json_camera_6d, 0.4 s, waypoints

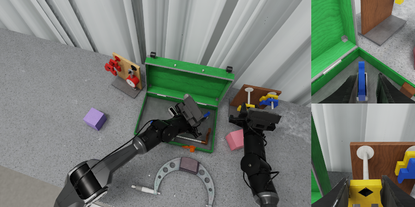R 336 13 712, 22 -72 66, 98 20 -11, 35. L 172 51 773, 76 -13 64, 47 78 -41, 25. Camera 807, 0 -45 -89
{"right": {"position": [0.336, 0.013, 0.712], "rotation": [0.052, -0.665, -0.745, 0.975, 0.195, -0.106], "gripper": 0.035}, "left": {"position": [0.172, 0.051, 0.773], "rotation": [0.445, -0.611, -0.655, 0.474, 0.781, -0.407], "gripper": 0.025}}

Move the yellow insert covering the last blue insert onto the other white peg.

{"right": {"position": [0.336, 0.014, 0.712], "rotation": [0.052, -0.665, -0.745, 0.975, 0.195, -0.107], "gripper": 0.020}, "left": {"position": [0.172, 0.045, 0.770], "rotation": [0.428, -0.605, -0.672, 0.476, 0.782, -0.401], "gripper": 0.026}}
